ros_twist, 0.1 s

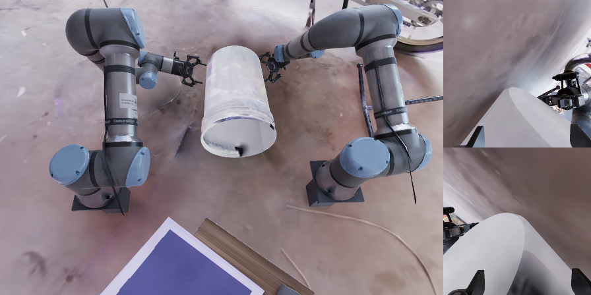R 624 -215 76, -38 86 -35, -61 -51 -60, 87. L 631 56 82, -1 -94 -35, 64 -27 72, 87. Camera -310 15 1104, 45 -3 -89, -3 -100 1

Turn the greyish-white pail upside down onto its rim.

right_twist: {linear: {x: 0.003, y: 0.051, z: -0.001}, angular: {x: 0.00, y: 0.00, z: 0.00}}
right_gripper: {position: 0.087}
left_twist: {linear: {x: 0.000, y: -0.055, z: -0.001}, angular: {x: 0.00, y: 0.00, z: 0.00}}
left_gripper: {position: 0.087}
